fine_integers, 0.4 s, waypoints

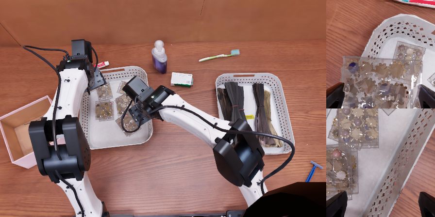R 375 107 94, 34 16 -93, 53 -85 4, 70. L 470 320 122, 33 22 -92, 49 -87 -3, 72. Camera 6 58 896, 42 -1 -91, -3 -100 0
37478,10739,9392,-29007,-8436,-5872,6983,46968,31981,12218,-28596,-7325,-5834,7212

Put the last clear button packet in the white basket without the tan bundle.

33519,5792,12773,-28727,-8386,-5644,8309,48366,28736,7627,-29734,-3299,-6023,3088
